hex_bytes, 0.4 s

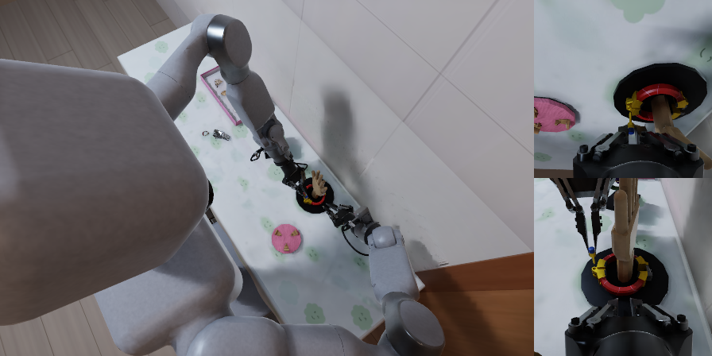R 226 1076 322, -44 69 58, 80 0 60, 16. L 145 1041 351, 49 71 -51, 72 0 69, 9. Camera 1105, 0 93 38, 100 0 0

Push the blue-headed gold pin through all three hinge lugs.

800800800800800800D1E816807814800800800FFF
